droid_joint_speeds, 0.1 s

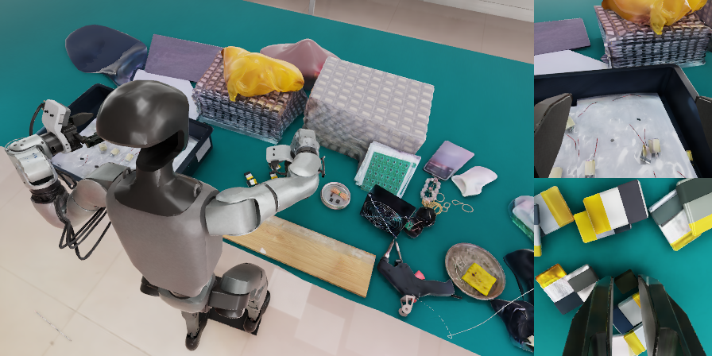R joints -74 -45 69 48 5 -11 71, 323 -173 13, -6 21 -98, 97 25 0, 15. L joints 6 44 97 -47 -35 86 -81, 157 283 260, 91 -32 -26, -33 -94 1, 82. Camera -222 -275 823, 52 17 -84, 31 -95 0

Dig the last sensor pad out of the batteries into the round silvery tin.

[-0.05, -0.22, -0.05, -0.48, 0.06, 0.25, 0.09, 1.00, 0.00, 0.00, 0.00, 0.00, 0.00, 0.00, 0.00, 0.00]
